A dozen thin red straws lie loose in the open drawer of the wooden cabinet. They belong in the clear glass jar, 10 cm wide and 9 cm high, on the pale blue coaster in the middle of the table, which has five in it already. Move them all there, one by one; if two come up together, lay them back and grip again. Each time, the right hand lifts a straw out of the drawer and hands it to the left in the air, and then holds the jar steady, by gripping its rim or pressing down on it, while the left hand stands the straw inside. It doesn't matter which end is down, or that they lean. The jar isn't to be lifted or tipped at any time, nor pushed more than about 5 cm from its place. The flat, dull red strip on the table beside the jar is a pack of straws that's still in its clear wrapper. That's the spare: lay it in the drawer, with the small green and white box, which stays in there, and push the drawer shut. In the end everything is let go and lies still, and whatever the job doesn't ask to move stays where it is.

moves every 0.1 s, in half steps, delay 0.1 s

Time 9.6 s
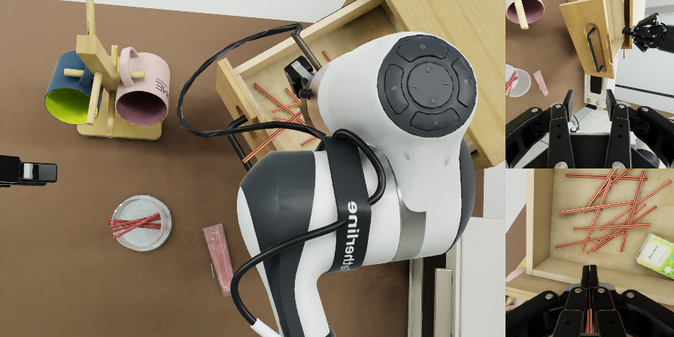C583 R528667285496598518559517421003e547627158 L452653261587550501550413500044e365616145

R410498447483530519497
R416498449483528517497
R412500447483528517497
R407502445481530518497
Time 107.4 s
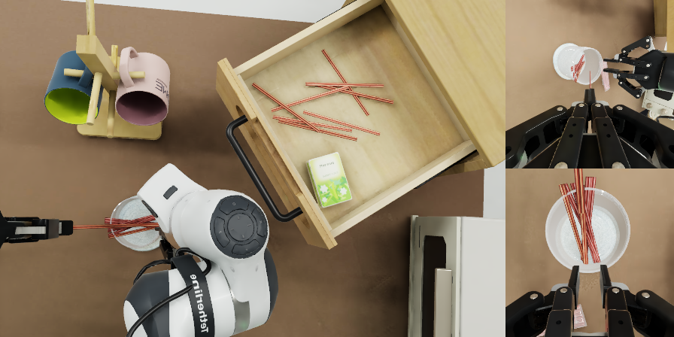C583 R477726247466594500500500600023e545619146 L446700245561579501579439501002e367614137

R504498494 L502502504
R506496496 L502502504
R506496498 L504502504
R506496498 L504502504
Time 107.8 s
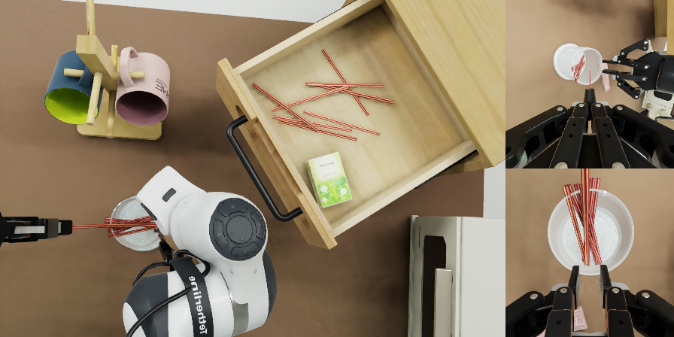C583 R477726247465594500499500600023e545619146 L445700245561579501579439501002e367614137

R504496498 L502502504
L502502504
L502502504
L502500504
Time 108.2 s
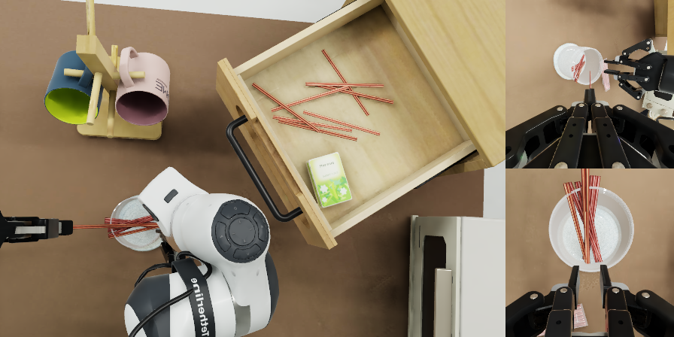C583 R478726246466594500499499600023e545619145 L446701245561579501579439501002e367614137

L502498504
L502496504
L502496504
hold
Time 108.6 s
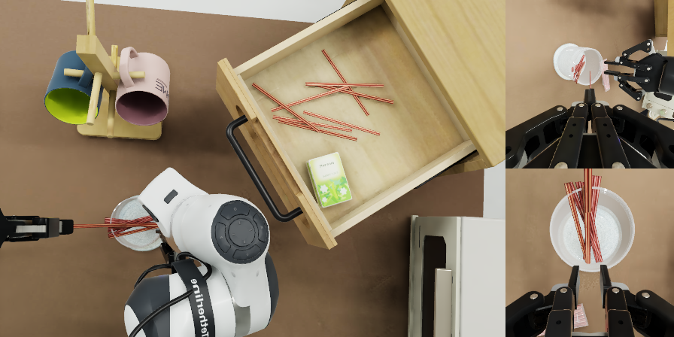C583 R478726246466594500499500600023e545619145 L446700246562579501579438501002e367614138

hold
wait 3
R500510498
R502518496
R504526494 L510518497
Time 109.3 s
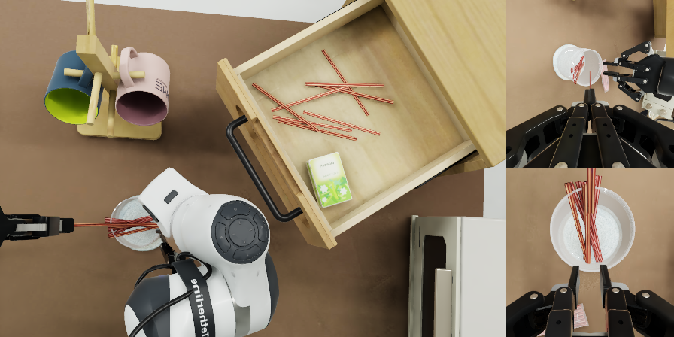C583 R478726246466594500499500600023e545619145 L446700246562579501579438501002e367614138

R504530496 L518534497
R502524498 L532558497
R498516502 L542576501
R498516500 L538568501
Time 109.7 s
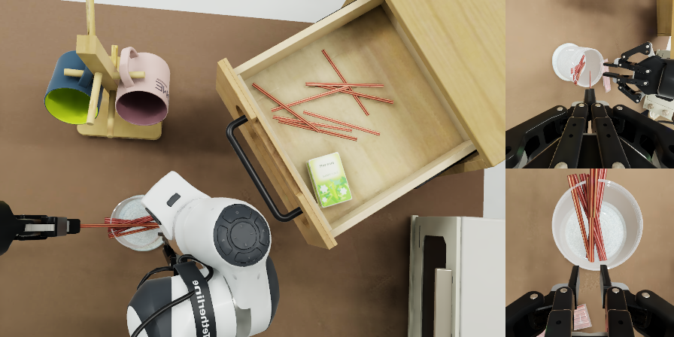C583 R479728245466594500499500600023e545619145 L448705246561579500579439501002e368615140

R498516500 L542572501
R498516500 L542574501
R498516500 L532554501
R498516500 L528546500
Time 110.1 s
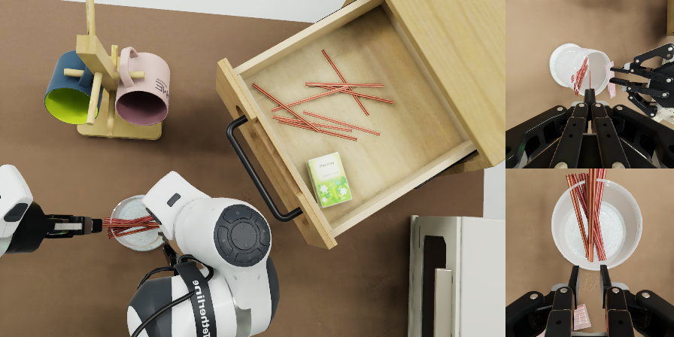C583 R479728245466594500499500600023e545619145 L454716246560580499580440501002e371617146

R498516498 L524538500
R498516498 L516522501504498496514
R498516498 L512512501504498496511
R498516498 L506504502504500496511
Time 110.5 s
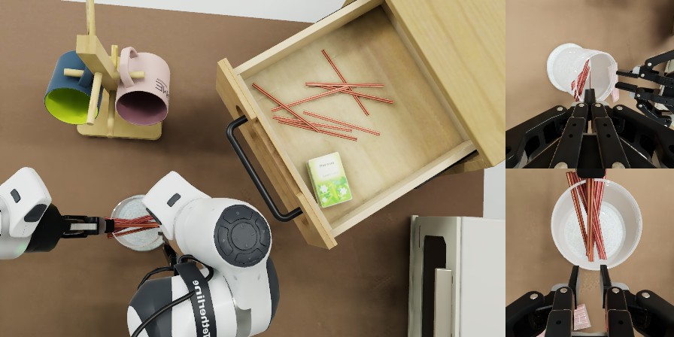C583 R479728245466594500499499600023e545619145 L457722245560580499580440502007e372619150

R498516498 L504498502
R498516498 L502498502
R498516498 L502498502
R498516498
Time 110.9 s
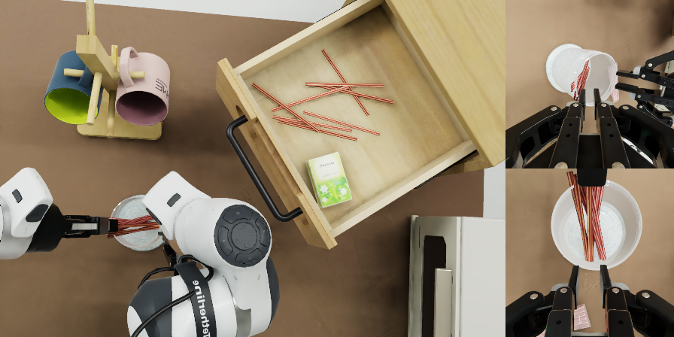C583 R479728245466594500499499600023e545619145 L458722246561579500579439501013e372619150

R498516498
R498516498
R498516498 L496502498
R498516498 L484484499
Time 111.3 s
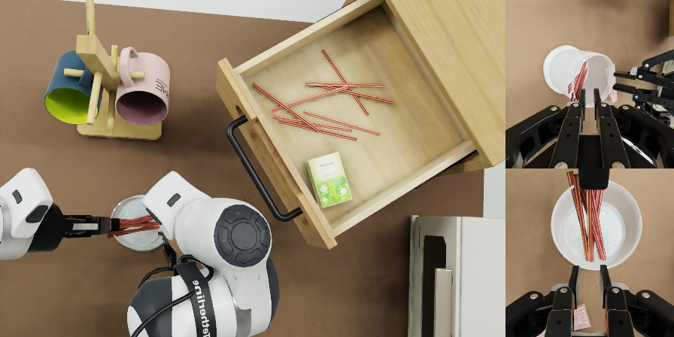C583 R479728245466594500499499600023e545619145 L459722246562579501579438501013e372619150

R498516498 L472464500
R502490500 L460432503500500494500
R506464502 L454404500499500490500
R518422505498502498500 L458382501499502484500
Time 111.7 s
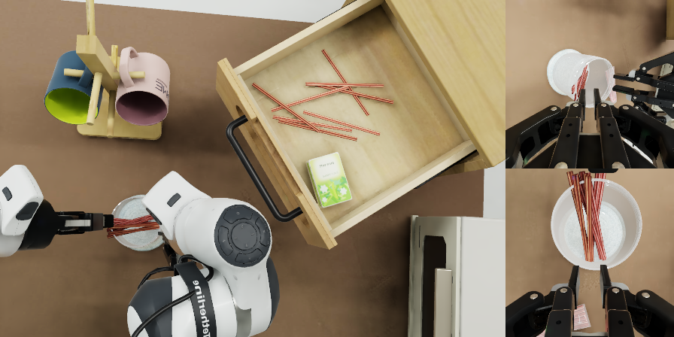C583 R479728245466594500499499600023e545618144 L456718248563578502578437501013e371618148

R531384508498504494500 L464372503499504482500
R543352511495506490500 L475368508496504480508
R553338514493508489500 L485370511496504480508
R562338517493510487500 L491374515496504480513
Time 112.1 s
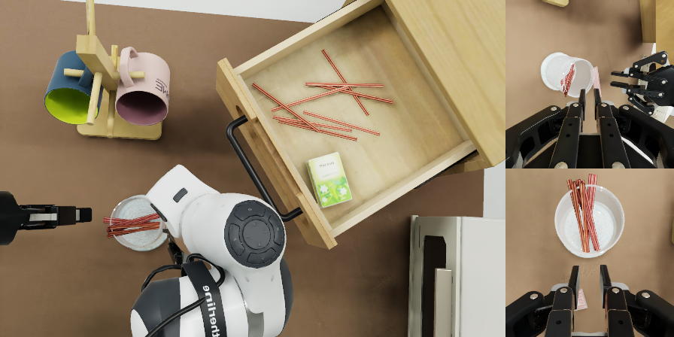C583 R482714247466594501500499600023e546616140 L451701251569572503572430501017e368615143

R570344521495512484500 L493376517496504480506
R572350522495512482500 L495376518496506480511
R572352522493512483500 L494376521494506480506
R578356526493512483506 L494374521494504480511
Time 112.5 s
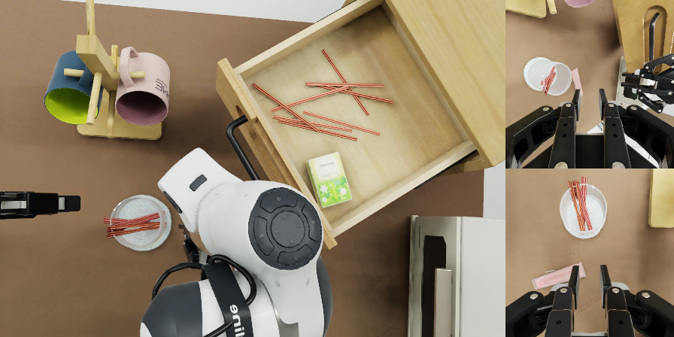C583 R491691249471596501504500600023e547614134 L450684254576564504564424500029e366615141

R587360531495514484506 L494376523494504480506
R605376540495514484506 L494376523492504481512
R620392545493514485500 L494378523493502483507
R618424549493514485500 L495400518491502485506
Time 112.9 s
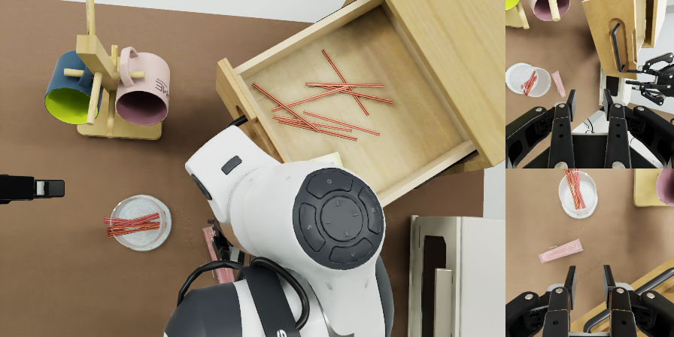C583 R503671252477597502508500600029e548614135 L450666259583556504556417498041e365615141

R610452549493512487500 L497424514491502489500
R602472550493510489500 L499444512489504491500
R577484538493508491500 L499462508490504495500
R579490536493506491500 L498476504490504497500
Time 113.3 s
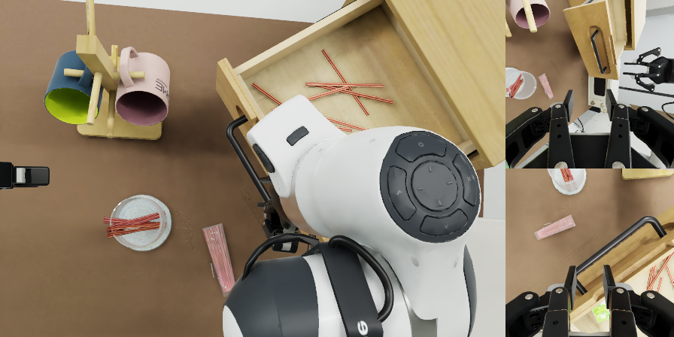C583 R518663258481598502513501599029e551616139 L449655261586551504551414497044e365615142

R587492535495506488500 L498486500490502499500
R599494536495506488500 L498490496488502499500
R585494531495504490500 L498490494488502501500
R587496531495504490500 L498490494490502501500
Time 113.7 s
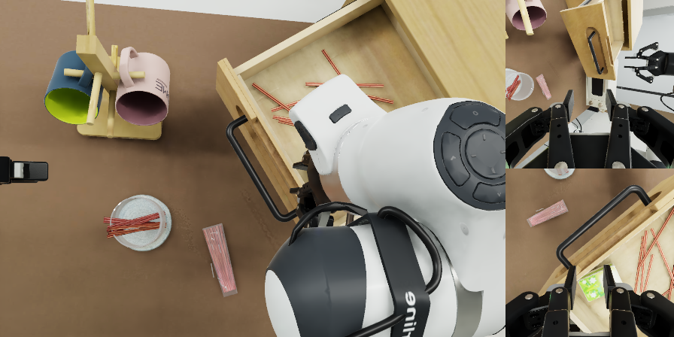C583 R529662262484599501516501599029e553618144 L449653262587550503550413498044e365615143

R591496533495506488500 L496492496492502501500
R599496534495506488500 L496498498
R583496530495504488500
R585502531495506490500
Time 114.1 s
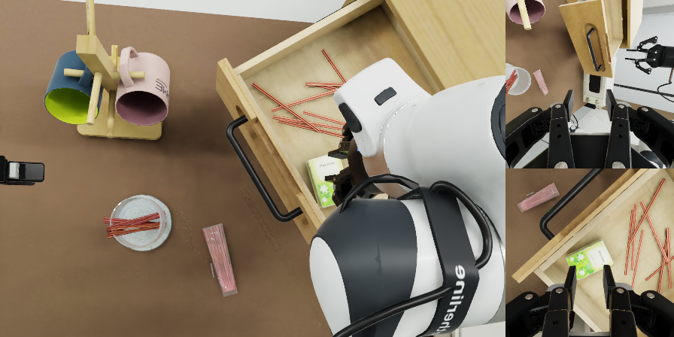C583 R540662266486599501518501598029e556620148 L449652261587549501549413501044e364616144

R589506533495506488500 L502504500
R599510536495506488500
R583508530495506488500
R577524534495506490500
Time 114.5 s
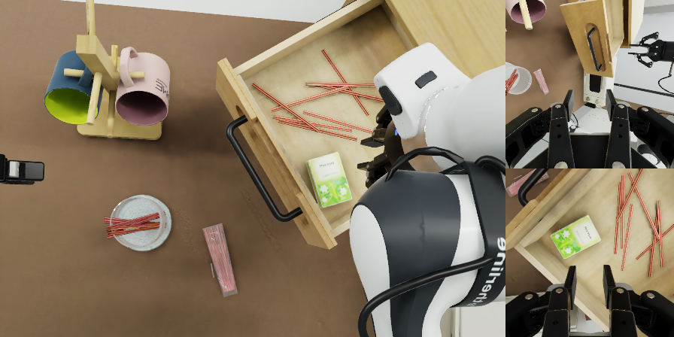C583 R553663271489599501520501598029e558623153 L449652262587550500550413501044e364616145

R571538536495506488500
R575550540495506486500
R561540535497506488500
R547552536499506488500
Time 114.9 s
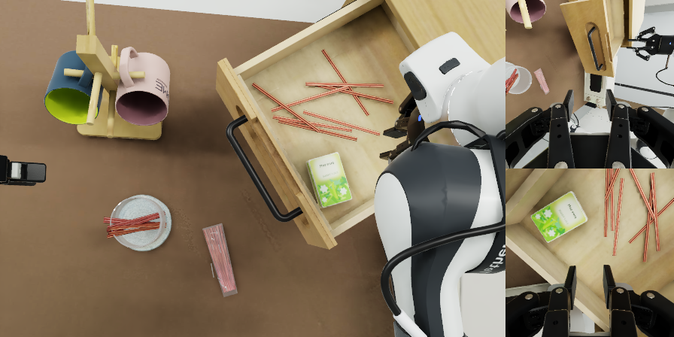C583 R561670274492600499522502597029e560627158 L449652261587550500550413501044e365616145

R533564539501506488500
R527578540501506486500
R522568530499506488500
R520570522499508488500
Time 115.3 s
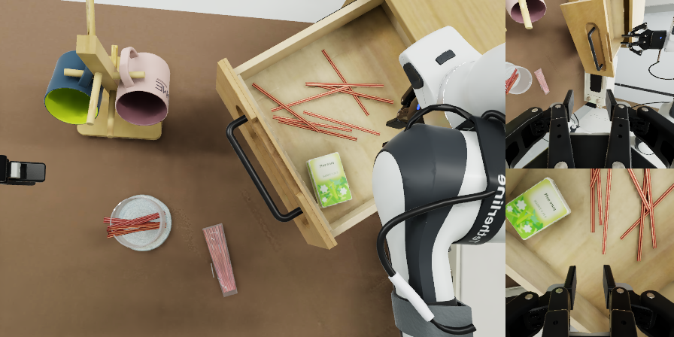C583 R564679279494600500523502597029e561629161 L449652261587550500550413501044e365616145

R518564519501508488500
R517558515501510486500
R517552511499510486500
R515544509499510488500
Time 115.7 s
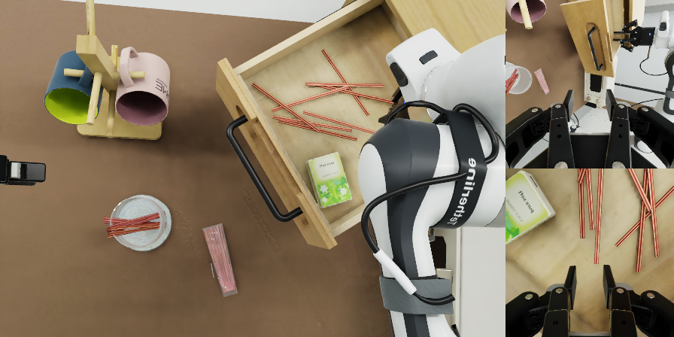C583 R564687282495600500523501597029e562630162 L449652261587550500550413501044e365616145

R515536509499508488500
R517532507501508490500
R517528507501508490500
R516526505501508490500
